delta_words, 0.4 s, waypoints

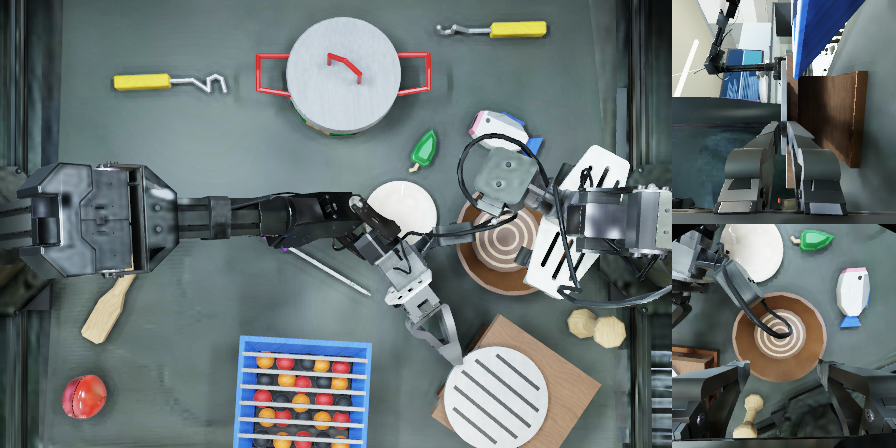R 238 685 18, -6 100 3, 47 0 88, 64. L 151 747 -141, 63 0 -77, 1 100 0, 6. Camera 844, 1 100 3, 100 -1 0

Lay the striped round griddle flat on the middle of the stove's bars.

R right 1 down 29 away 52 tipright 1 open 1 L down 5 away 5 ccw 1 close 6
